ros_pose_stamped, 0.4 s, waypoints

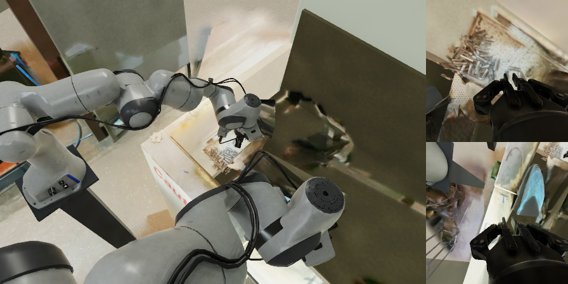R 359 -388 162, 0 0 -100, 93 36 0, 22. L 666 63 -216, -4 10 -99, 85 53 2, 20. Camera 98 -395 972, 35 39 -85, 74 -67 -1
right_pose: {position: {x: 0.3591, y: -0.3878, z: 0.1624}, orientation: {x: -0.567, y: -0.824, z: 0.001, w: 0.000}}
right_gripper: {position: 0.0217}
left_pose: {position: {x: 0.6659, y: 0.0633, z: -0.2165}, orientation: {x: -0.485, y: -0.873, z: -0.032, w: 0.040}}
left_gripper: {position: 0.0203}

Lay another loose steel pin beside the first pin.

right_pose: {position: {x: 0.3591, y: -0.3878, z: 0.1624}, orientation: {x: -0.567, y: -0.823, z: 0.001, w: 0.000}}
right_gripper: {position: 0.0216}
left_pose: {position: {x: 0.6659, y: 0.0633, z: -0.2165}, orientation: {x: -0.484, y: -0.874, z: -0.031, w: 0.039}}
left_gripper: {position: 0.0001}
